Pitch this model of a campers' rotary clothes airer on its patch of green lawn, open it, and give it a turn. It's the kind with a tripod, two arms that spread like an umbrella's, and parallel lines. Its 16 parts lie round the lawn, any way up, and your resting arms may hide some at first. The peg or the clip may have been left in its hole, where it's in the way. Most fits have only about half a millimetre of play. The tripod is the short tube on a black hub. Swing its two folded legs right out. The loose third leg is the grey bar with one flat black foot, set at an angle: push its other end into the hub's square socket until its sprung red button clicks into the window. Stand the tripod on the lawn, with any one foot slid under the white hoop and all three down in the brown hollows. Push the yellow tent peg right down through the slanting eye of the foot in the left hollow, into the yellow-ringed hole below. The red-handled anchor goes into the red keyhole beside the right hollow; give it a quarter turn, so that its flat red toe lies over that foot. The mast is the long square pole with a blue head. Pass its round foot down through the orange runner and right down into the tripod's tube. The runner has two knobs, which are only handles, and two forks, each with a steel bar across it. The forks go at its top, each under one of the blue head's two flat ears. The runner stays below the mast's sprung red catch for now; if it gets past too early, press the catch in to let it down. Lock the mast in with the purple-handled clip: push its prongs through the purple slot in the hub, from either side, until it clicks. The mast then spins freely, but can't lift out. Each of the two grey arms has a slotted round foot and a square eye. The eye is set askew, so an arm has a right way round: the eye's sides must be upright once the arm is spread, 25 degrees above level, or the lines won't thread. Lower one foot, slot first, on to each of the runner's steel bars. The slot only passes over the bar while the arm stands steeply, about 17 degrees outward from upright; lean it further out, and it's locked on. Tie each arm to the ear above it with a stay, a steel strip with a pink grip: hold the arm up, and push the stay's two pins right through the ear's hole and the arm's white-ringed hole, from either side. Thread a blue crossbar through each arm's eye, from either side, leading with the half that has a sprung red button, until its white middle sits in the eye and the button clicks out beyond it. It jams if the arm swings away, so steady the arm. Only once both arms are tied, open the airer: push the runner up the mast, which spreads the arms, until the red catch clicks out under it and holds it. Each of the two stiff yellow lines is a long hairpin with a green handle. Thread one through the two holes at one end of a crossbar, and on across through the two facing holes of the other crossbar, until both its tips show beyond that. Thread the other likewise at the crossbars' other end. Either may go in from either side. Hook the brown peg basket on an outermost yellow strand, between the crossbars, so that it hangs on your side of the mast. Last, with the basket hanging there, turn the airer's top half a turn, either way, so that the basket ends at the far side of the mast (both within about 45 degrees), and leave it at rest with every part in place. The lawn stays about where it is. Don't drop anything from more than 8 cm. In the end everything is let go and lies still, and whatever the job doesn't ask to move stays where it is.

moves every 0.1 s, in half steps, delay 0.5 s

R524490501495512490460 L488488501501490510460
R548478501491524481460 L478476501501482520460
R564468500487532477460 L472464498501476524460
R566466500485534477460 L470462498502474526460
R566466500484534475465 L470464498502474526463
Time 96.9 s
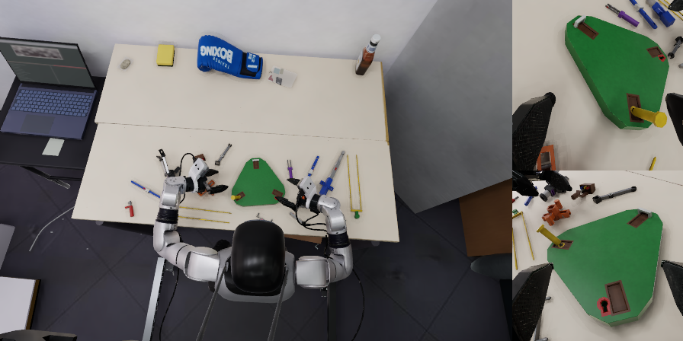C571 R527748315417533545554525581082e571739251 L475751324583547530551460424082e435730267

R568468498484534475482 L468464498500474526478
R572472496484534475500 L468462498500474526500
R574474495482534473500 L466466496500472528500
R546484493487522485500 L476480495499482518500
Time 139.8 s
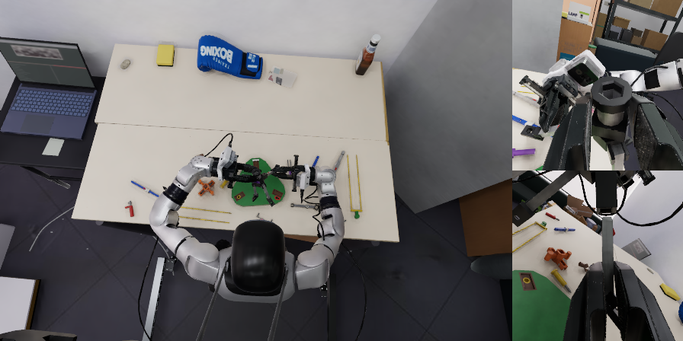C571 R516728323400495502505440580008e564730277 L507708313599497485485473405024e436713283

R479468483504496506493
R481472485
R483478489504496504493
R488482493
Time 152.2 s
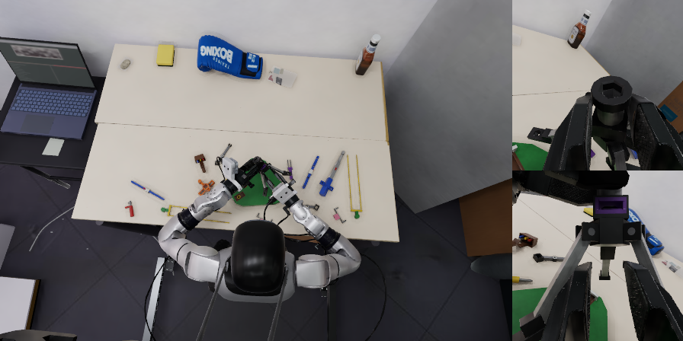C571 R514734326439500579574465557023e575734256 L508722331572500569559448438024e439732272

hold
R500498500500500500513
R500498500500500500513
R500498498500500502507
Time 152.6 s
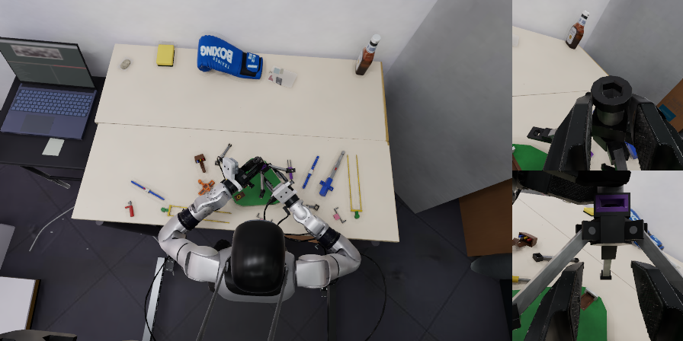C571 R514734326439500579574465557036e575734256 L508722331573500568558448438024e439732272

R500496498
hold
hold
R500496498500500500514
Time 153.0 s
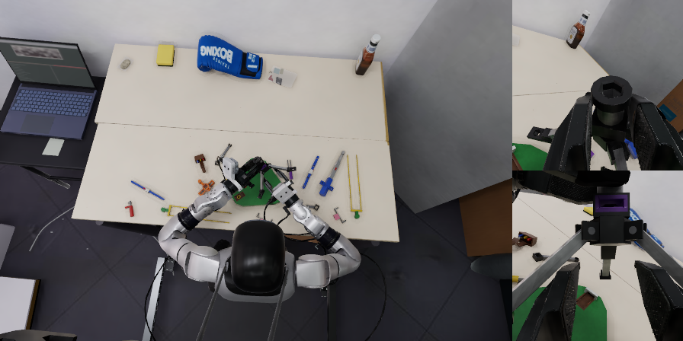C571 R514734326439501579574465557047e575734257 L508722331573500569559448438024e439732272

R500496498502500500514
R498496498502500500507
R498494496
R498494496
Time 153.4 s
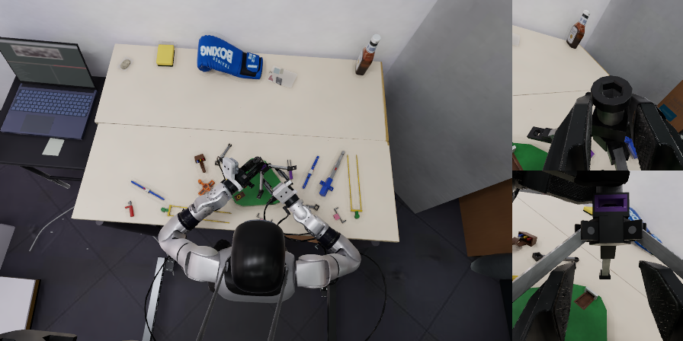C571 R514734326439501579574465557048e575734257 L508722331573500569559448438024e439732272

R496494496
R496494496
R496494496
R496494496
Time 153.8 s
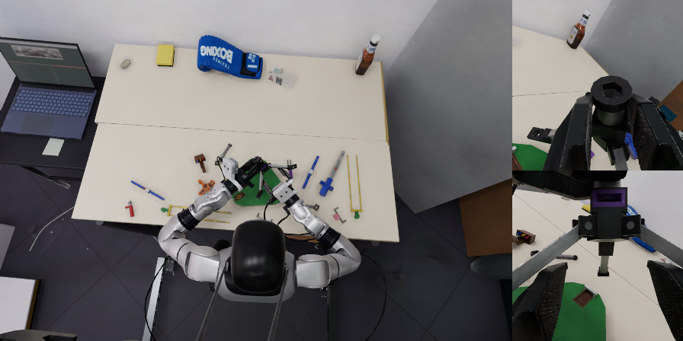C571 R514735326440501580575465557061e575734256 L508722331573500569559448438024e439732272

R496494496
R496494496
R496494498
R498496498
R498496498
R498496498
R498496498
R498496498
R498496498
R498496498
R498496498
R498496500
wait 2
R500498500500498502487
R500500500500498502487
R511502491500500500493
R521506485
R523506481
R515506489 L498496502
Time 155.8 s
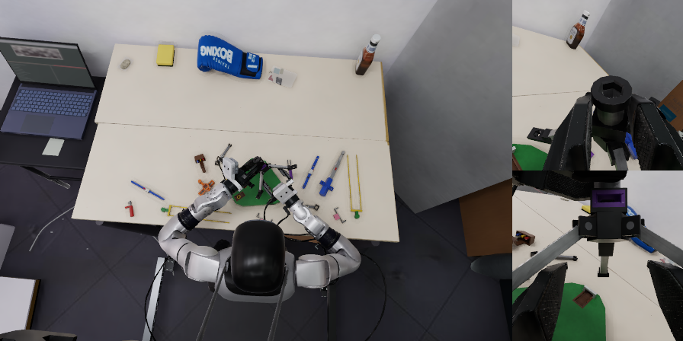C571 R514734326439501579574465557055e575734256 L508722331573500569559448438024e439732272

R516508493 L498496502
R518510493 L500496502
R519510491498504496500 L498496502
R517508491
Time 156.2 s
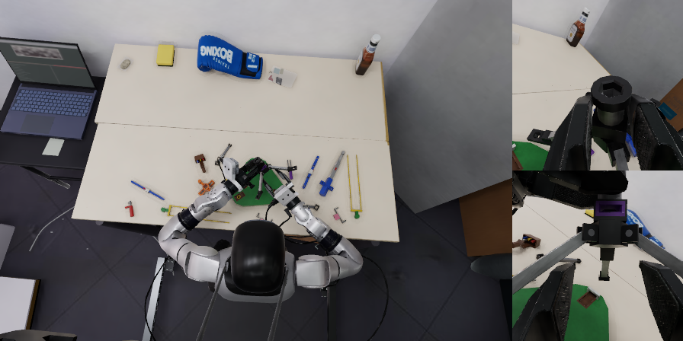C571 R515733323438499578574466558048e576733254 L508723331573501568559448438024e439732272

R517510491
R518510493
R514510497496504496500
R510510501496504496500
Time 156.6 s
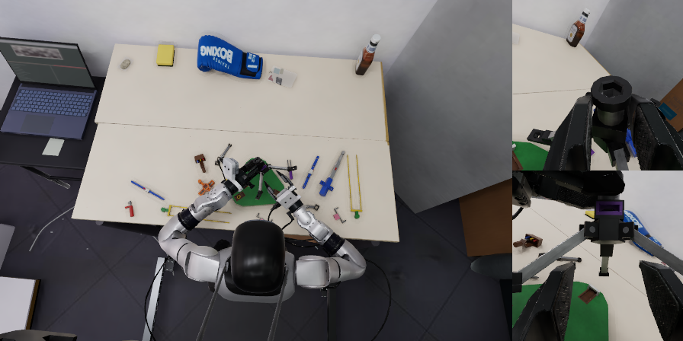C571 R517733321438498578574466558048e578732251 L508723331573501568559448438024e439732272

R508512503496504498500
R510516505494504496500
R510516505494504496500
R510518505494504496500
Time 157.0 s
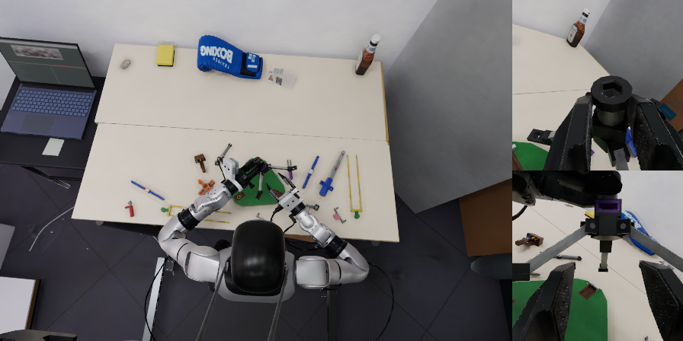C571 R518733319438498578574465558048e579731249 L508722331573501569559448438024e439732272

R510518505494504496500
R510518505494504496500
R510516505494504496500
R510516505496504496500
R510516505496504496500
R510516505494504496500
R510518503494506496500
R510518503494504496500
R510516503494504496500 L483488519502502496490
R508516503494504496500 L462476538503504490490
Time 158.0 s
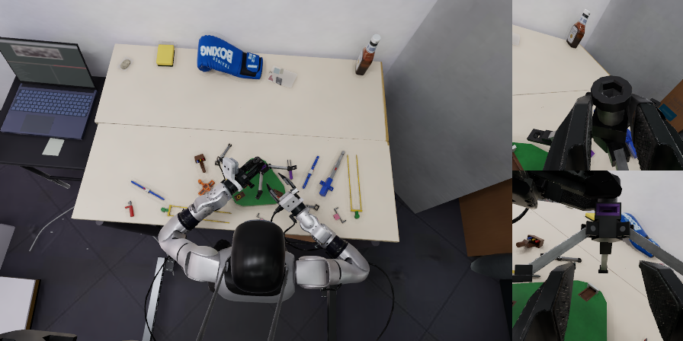C571 R518732319437497578574465558048e579731249 L508722331573500569559448438024e439732272

R508516505494504496500 L449468553505504488490
R508516505494504496500 L462478538503504490490
R508516503494504496500 L464480540502504492490
R508516503496504496500 L459480549502506494490
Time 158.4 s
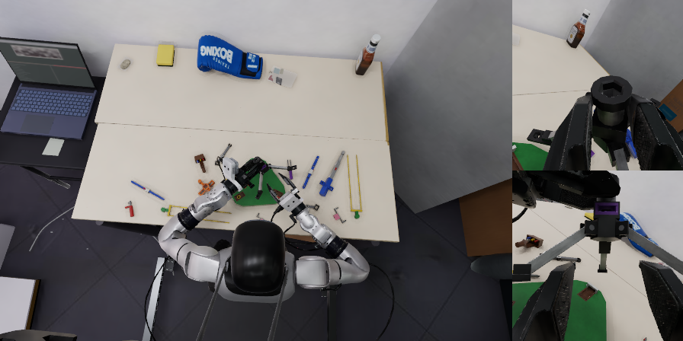C571 R518732319438497578574465558048e579731249 L508722331573499568558448437024e438731272

R508516503496504496500 L448476559502506494490
R508516503494504496500 L461486543500504496490
R508516505494504496500 L467500542495504508490
R508516505494504496500 L471506550493506522490
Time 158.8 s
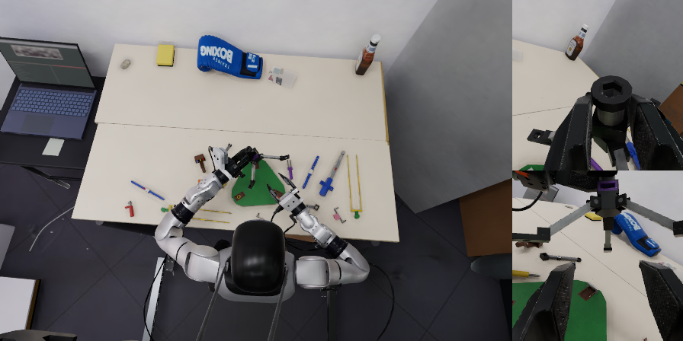C571 R518732319438497578574465558048e579731249 L501717339575493566553446434024e437727274

R508516503494504496500 L484526537490504535490
R508516503494504496500 L501550514487502543490
R508516503496504496500 L521562481493508545490
R508516503496504496500 L532558466503514544490
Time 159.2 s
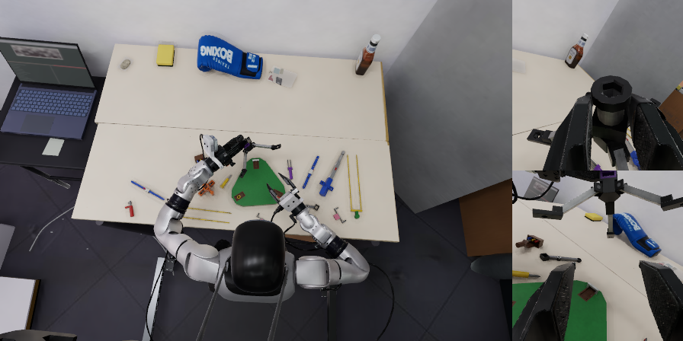C571 R518732319438497578574465558048e579731249 L494714348577491564550447432024e437723279

R508516505494504496500 L539552448512520537490
R510516505494504496500 L538548440518522531490
R510518505494504496500 L527532454517516519490e495518484
R517532489488506501460 L527522454521518513490e495522482
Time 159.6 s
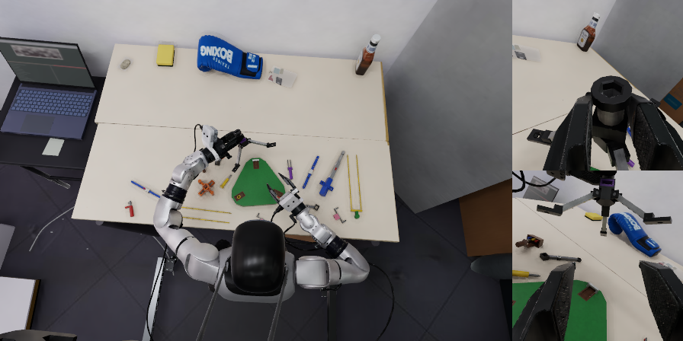C571 R518732319438497578574465558048e579731249 L493719352578512561559456432024e437718282

R526548472482506507460 L529522448525522512490
R524544472484506507467 L525514454523520511490
R519542479485504509486 L527518452523520511490
R517550481482504507500 L527528448523522511490
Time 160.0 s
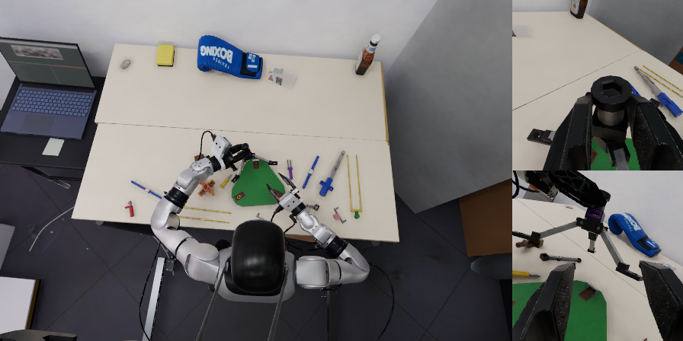C571 R518732319438497578574465558048e579731248 L499729342582523552557473422024e436719280

R515552483480504507500 L523528452521520509490
R511552485480504507500 L522526461518516507490
R509552485479504509500 L520526467514514505490
R509554485479506509500 L518526469512512505490
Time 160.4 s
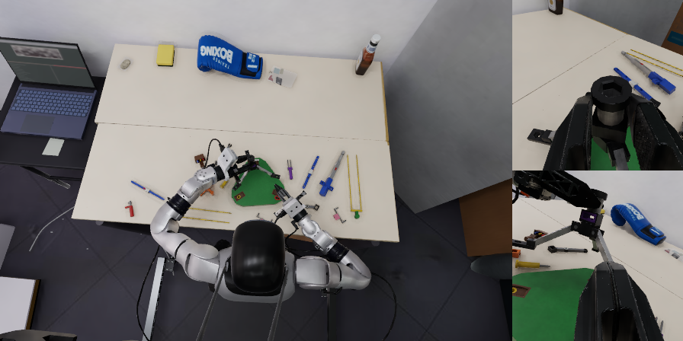C571 R521737314439499579577474559000e579730243 L503732334587522545549486414024e435722277

R509546487482504505500 L513520477510508503490
R507542490484504505500 L509516485506506502490
R507542490482504503500 L507514490
R507542490482504505500 L504514494502502502490
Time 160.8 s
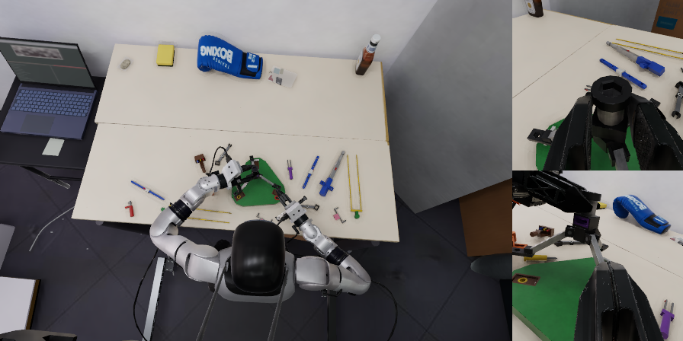C571 R522743311440501580579483560000e578731240 L507738326590521538540497408024e435724274

R507540490484502503500 L502516496
R507538490484502503500 L502514496502502502490
R507538490484502503500 L502516496
R505536492484504503500 L502514496
